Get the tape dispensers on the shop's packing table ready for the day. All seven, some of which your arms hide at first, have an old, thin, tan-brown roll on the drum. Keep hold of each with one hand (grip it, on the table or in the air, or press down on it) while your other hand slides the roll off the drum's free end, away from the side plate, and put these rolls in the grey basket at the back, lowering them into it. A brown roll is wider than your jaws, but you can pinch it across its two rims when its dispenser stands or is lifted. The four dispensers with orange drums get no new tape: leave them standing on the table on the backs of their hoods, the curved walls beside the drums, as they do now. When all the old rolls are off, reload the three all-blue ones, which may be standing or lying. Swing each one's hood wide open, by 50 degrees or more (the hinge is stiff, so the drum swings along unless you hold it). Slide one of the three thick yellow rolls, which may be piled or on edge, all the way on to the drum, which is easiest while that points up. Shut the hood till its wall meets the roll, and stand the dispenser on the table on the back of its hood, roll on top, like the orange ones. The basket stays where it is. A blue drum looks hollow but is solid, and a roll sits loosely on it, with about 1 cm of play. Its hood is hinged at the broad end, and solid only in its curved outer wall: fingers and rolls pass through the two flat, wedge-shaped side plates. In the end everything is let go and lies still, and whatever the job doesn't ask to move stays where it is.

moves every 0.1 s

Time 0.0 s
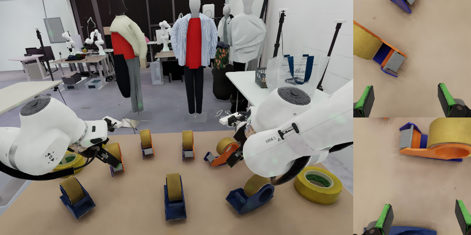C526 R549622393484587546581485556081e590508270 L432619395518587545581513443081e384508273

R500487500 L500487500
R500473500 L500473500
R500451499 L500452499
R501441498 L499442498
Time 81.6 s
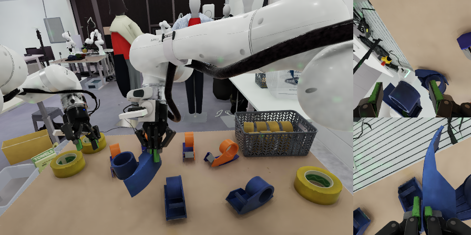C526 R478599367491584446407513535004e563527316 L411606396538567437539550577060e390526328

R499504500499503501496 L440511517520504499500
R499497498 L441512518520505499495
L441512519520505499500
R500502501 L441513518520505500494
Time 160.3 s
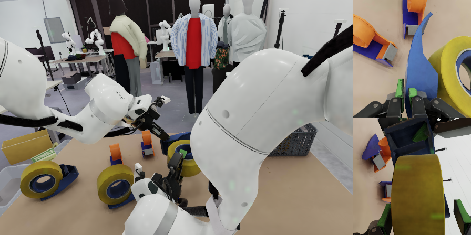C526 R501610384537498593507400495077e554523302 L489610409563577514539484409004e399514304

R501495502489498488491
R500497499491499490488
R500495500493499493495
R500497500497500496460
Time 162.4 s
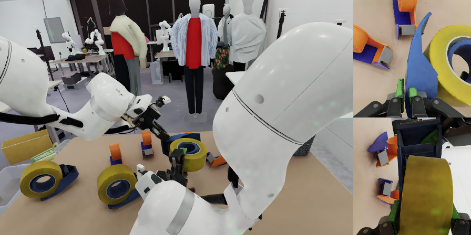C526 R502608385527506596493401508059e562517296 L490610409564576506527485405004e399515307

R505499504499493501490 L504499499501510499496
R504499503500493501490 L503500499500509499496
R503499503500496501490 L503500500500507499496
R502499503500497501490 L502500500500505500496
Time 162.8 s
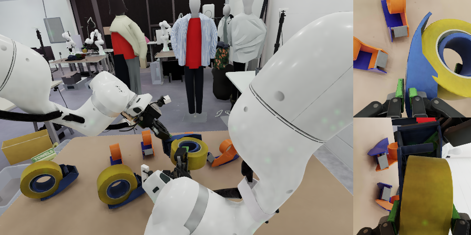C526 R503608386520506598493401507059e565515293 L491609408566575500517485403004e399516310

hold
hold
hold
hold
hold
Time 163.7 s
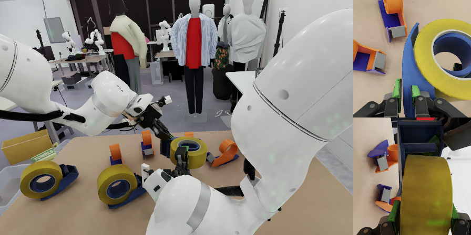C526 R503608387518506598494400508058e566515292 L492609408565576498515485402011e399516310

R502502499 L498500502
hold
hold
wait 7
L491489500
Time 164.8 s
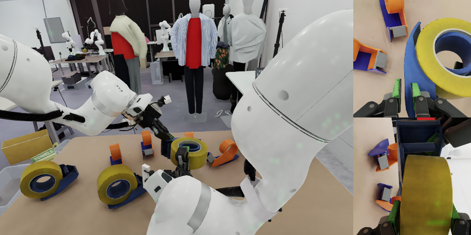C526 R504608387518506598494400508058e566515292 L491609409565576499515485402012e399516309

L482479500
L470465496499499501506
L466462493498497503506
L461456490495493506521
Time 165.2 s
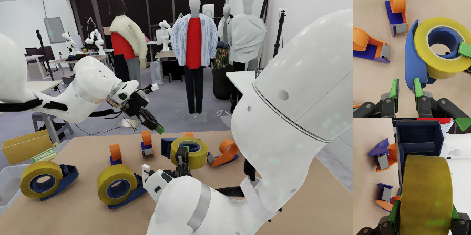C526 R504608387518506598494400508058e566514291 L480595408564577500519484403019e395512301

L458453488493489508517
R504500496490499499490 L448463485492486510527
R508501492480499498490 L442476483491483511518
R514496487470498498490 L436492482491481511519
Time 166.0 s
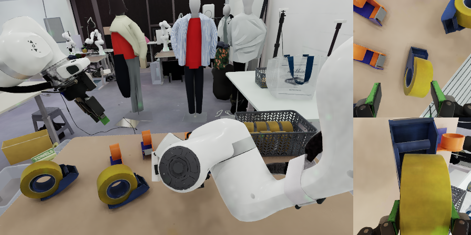C526 R512610378515565574487427567058e583509268 L431580397538592509570478432066e389508272

R508498489478496500490 L462499488497487507509
R507497489479495501490 L462499489497487506507
R505499492484496501490 L477501494498491504500
R508498489477494502490 L456499488499487507505
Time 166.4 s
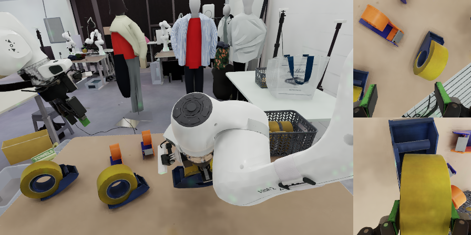C526 R516610374511584553483449584058e588509266 L416579393529595511582482446075e389509265

R510496486472492502490 L448497484498482508505
R513497483465491504490 L431497481498477510505
R512495486466491505490 L434496481499478509500
R507505489474493504490 L438498483500478509500
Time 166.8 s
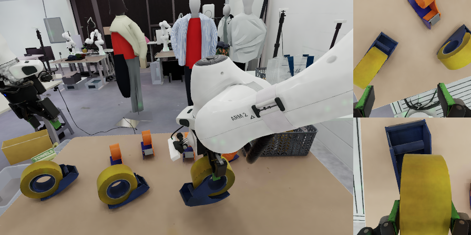C526 R522611367504599511473490596058e592508270 L390577387513598516596492475080e391510256

R504513495482495504490 L438499483501478508500
R500518499493498502490 L451498487502483506500
R499516502 L467499491501489505500
R498515503 L487500496500495503500
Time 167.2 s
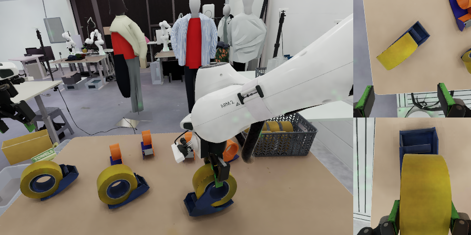C526 R523618365502600499470501595058e589508276 L372577383502598519600499496080e394512251

R499518503 L495501498
R499516504
R499513505
R499506504501500501521
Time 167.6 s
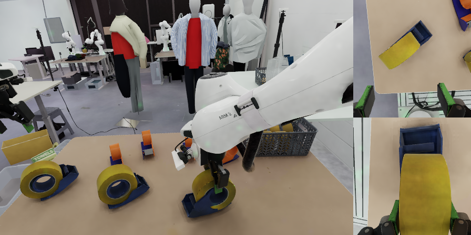C526 R522623365502600499470501595056e587509278 L372577382501598519600500496080e394512251

R500505504501500501522
R499504504501500501522
R499502504501500501516
R500485503501500501507
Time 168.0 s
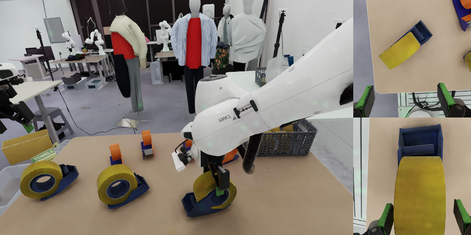C526 R522624365501600500470500595078e588509278 L372577382501598519600500496080e395512251

R500470503
R501452501
R501446500
R500440501
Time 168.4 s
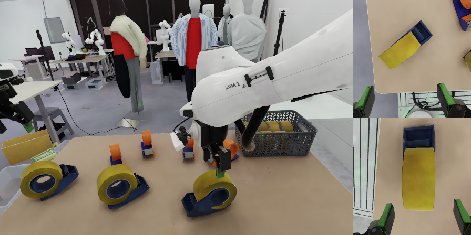C526 R522605366500600501470500595078e592508272 L372577382501598519600500496080e395512251

R500436501
R500448501
R500464501
R500488502
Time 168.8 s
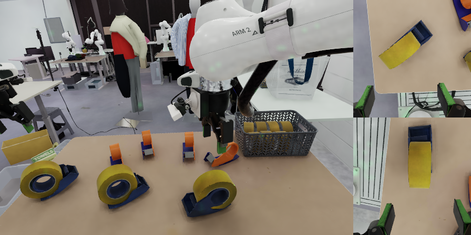C526 R522586365501600500470500595078e594509269 L372577382501598519600500496080e395512251

R500497502
R500502502
R499501502
hold
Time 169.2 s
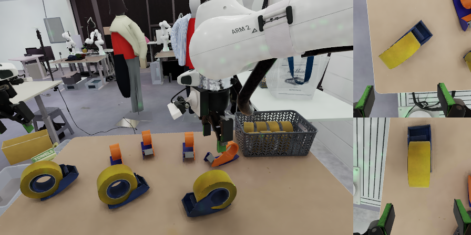C526 R522585366501600500470500595078e594509269 L372577382501598519600500496080e395512251

hold
hold
hold
hold
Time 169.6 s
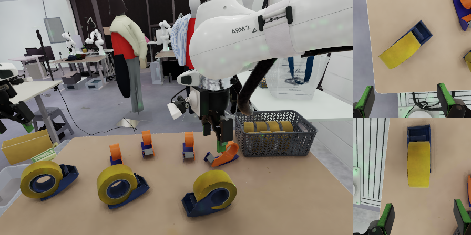C526 R522585366501600501470500595078e594509269 L372577382501598519600500496080e395512251

hold
hold
hold
hold
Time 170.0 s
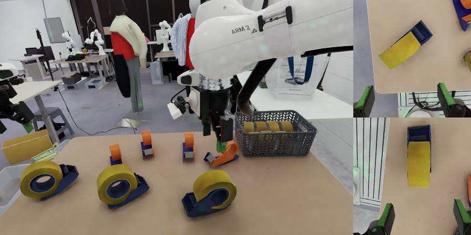C526 R522585366501600501470500595078e594509269 L372577382501598519600500496080e395512251

hold
hold
hold
hold
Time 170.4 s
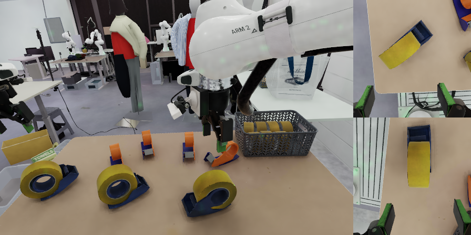C526 R522585366501600501470500595078e594509269 L372577382501598519600500496080e395512251

done
